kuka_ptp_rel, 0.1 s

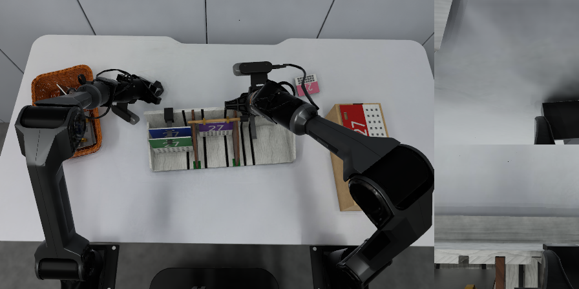R joints 34 107 -73 -28 39 47, 397 -98 159, 47 2 -88, 8 -100 1, 25. L joints -3 135 -81 -72 24 -83, 521 203 27, 49 -42 -77, 58 81 -7, 44. Camera -5 3 877, 37 -1 -93, 0 -100 1

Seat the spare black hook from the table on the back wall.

R: PTP_REL {A1 -0.20, A2 0.23, A3 -0.07, A4 -0.04, A5 -0.45, A6 -0.23}
R: GRIP(8.1)
L: PTP_REL {A1 0.05, A2 -0.01, A3 0.00, A4 0.05, A5 0.02, A6 -0.03}
L: GRIP(43.8)
